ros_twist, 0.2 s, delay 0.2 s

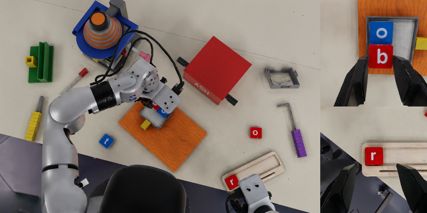R 120 -227 53, 45 34 -82, 61 -80 0, 52. L 299 32 51, -11 -22 -97, -89 47 0, 29. Camera 85 -28 911, 23 5 -97, 21 -98 0

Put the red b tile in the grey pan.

right_twist: {linear: {x: 0.000, y: 0.000, z: 0.000}, angular: {x: 0.00, y: 0.00, z: 0.00}}
right_gripper: {position: 0.053}
left_twist: {linear: {x: -0.004, y: -0.011, z: 0.001}, angular: {x: 0.00, y: 0.00, z: 0.00}}
left_gripper: {position: 0.018}
